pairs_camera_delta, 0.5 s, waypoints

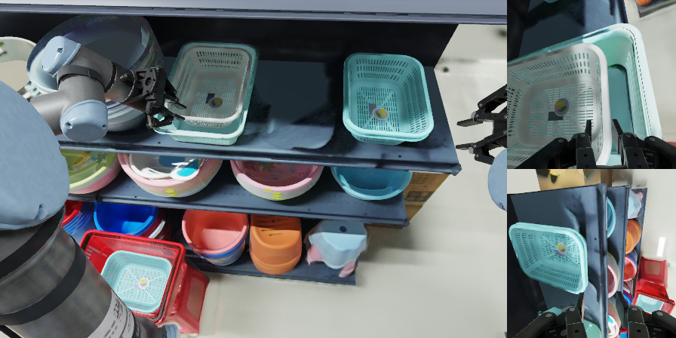R 393 -63 601, -24 6 97, -13 99 -9, 42. L -192 -148 847, 54 19 82, -11 98 -16, 28. Camera 744, -4 -52 -85

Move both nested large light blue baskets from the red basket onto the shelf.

R: position x=+0 y=+0 z=+0 rotation rx=+0.0 ry=+0.1 rz=+0.0 grip=+1 | L: position x=-52 y=+75 z=-89 rotation rx=+4.2 ry=-7.4 rz=-11.0 grip=+1
